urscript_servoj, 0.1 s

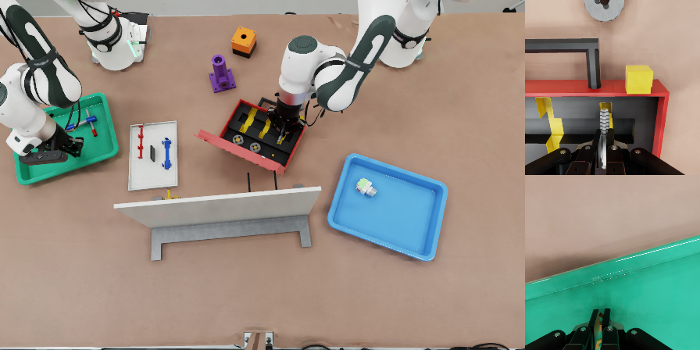R joints -17 10 5 -152 1 162 -18, 409 -606 25, 0 0 -100, 10 -99 0, 9. L joints -33 22 -16 -134 41 164 120, 346 90 37, 20 -10 -97, 44 90 0, 9. Camera 850 35 1043, -33 -1 -94, 0 100 -1
servoj([-0.2969, 0.1707, 0.0931, -2.6562, 0.0152, 2.8331, -0.3110]) # right
rq_move(229) # right
servoj([-0.5808, 0.3923, -0.2868, -2.3351, 0.7142, 2.8601, 2.0930]) # left
rq_move(228) # left

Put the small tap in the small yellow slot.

rq_move(255) # right
servoj([-0.5066, 0.4176, -0.3710, -2.3109, 0.5803, 2.7827, 2.2174]) # left
rq_move(254) # left
